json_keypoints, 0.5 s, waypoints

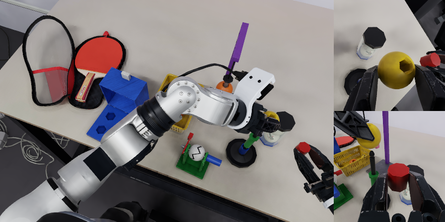R 358 -226 183, 70 69 -17, 70 -71 -1, 23. L 379 -139 202, 47 -64 -61, -45 -77 45, 39. Camera 74 -59 687, 43 21 -88, 44 -90 0
{"right": {"points": [273.6, -309.0, 203.3, 342.6, -210.5, 183.2, 372.5, -240.8, 182.7]}, "left": {"points": [323.1, -62.6, 275.5, 366.0, -161.8, 215.6, 393.0, -116.3, 188.8]}}

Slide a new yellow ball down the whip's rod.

{"right": {"points": [273.7, -308.9, 203.2, 350.6, -218.4, 183.1, 364.7, -232.6, 182.9]}, "left": {"points": [323.7, -60.8, 242.4, 369.3, -156.4, 180.0, 393.2, -115.2, 156.8]}}
